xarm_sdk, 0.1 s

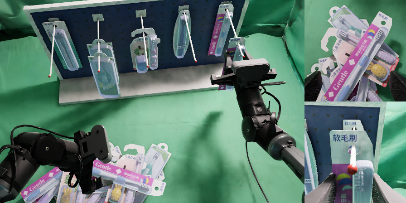R 496 -203 254, 99 10 -7, 10 -99 2, 40. L 224 139 180, 14 -49 -86, -97 -24 -2, 83. Camera -8 4 908, 49 2 -87, 0 -100 -2
right.set_servo_cartesian([495.9, -203.3, 253.7, 165.0, -85.9, 20.9])
right.set_gripper_position(339)
left.set_servo_cartesian([224.0, 138.5, 179.7, -178.9, -30.4, -76.5])
left.set_gripper_position(705)

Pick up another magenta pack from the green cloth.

right.set_servo_cartesian([496.1, -203.3, 253.7, 164.8, -86.0, 21.2])
right.set_gripper_position(246)
left.set_servo_cartesian([215.7, 137.4, 178.7, -180.8, -29.0, -78.2])
left.set_gripper_position(711)
